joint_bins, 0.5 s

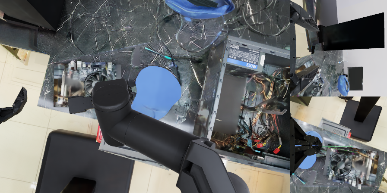R joints 58 -146 -51 -124 -47 47 46, 377 -130 124, -5 -4 -100, 92 38 -6, 1. L joints 47 14 6 -149 12 22 0, 371 232 156, 96 -12 -25, -13 -99 -3, 108. Camera 357 -173 950, 7 -5 -100, 23 -97 7

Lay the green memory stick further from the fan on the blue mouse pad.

116 129 156 168 185 41 183 0 128 128 128 128 128 128 128 255
